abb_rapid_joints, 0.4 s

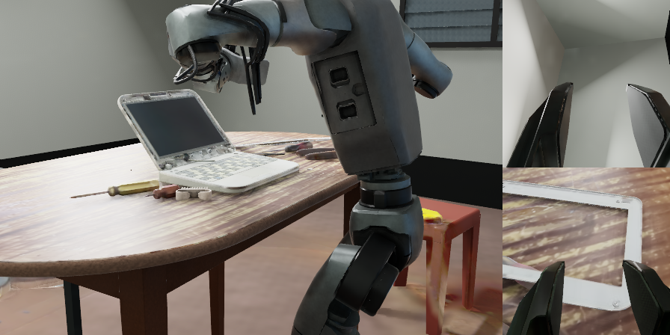R joints 20 -37 -48 -13 46 42 21, 187 -420 93, 80 -24 -55, -32 -95 -4, 39. L joints -79 73 -86 -31 28 1 33, 253 -26 254, 31 -93 21, 28 -12 -95, 36. Camera -323 907 253, 48 -85 -21, -87 -49 0
T_ROB_R: MoveAbsJ [20.2,-37.0,-48.0,-12.9,45.6,41.9,20.7], vmax, fine, tool0;
T_ROB_R: g_MoveTo 39.1;
T_ROB_L: MoveAbsJ [-79.0,73.5,-86.0,-30.7,28.1,1.4,32.7], vmax, fine, tool0;
T_ROB_L: g_MoveTo 36.0;

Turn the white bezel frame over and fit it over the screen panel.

T_ROB_R: MoveAbsJ [18.1,-37.5,-50.4,-11.0,47.2,49.0,12.0], vmax, fine, tool0;
T_ROB_R: g_MoveTo 37.7;
T_ROB_L: MoveAbsJ [-78.1,72.9,-80.9,-23.7,36.0,-19.4,52.0], vmax, fine, tool0;
T_ROB_L: g_MoveTo 36.4;
